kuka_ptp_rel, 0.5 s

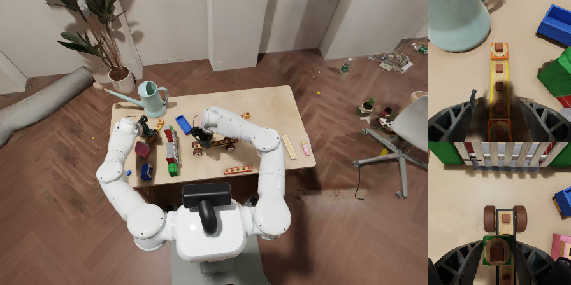R joints -1 -77 -20 -62 41 31 55, 488 23 109, -4 26 -96, 99 11 -1, 31. L joints 20 -49 -2 -41 -59 32 -32, 616 331 62, 44 -25 -86, -48 -88 0, 51. Camera -138 -21 1304, 46 -1 -89, -6 -100 -2

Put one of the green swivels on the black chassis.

R: PTP_REL {A1 -2.49, A2 -2.12, A3 1.93, A4 4.90, A5 -3.06, A6 -1.35, A7 1.84}
R: GRIP(0.0)
L: GRIP(51.4)
